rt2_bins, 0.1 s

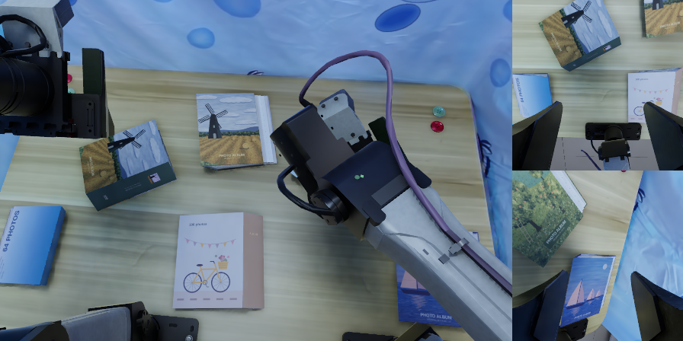R 266 -158 188, 59 -42 -69, 20 -75 63, 67. L 270 276 302, 47 1 -88, 0 -100 -1, 87. Camera 56 0 719, 36 6 -93, 8 -100 -4

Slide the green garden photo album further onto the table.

0 130 119 138 141 128 121 36 128 128 128 128 128 128 1
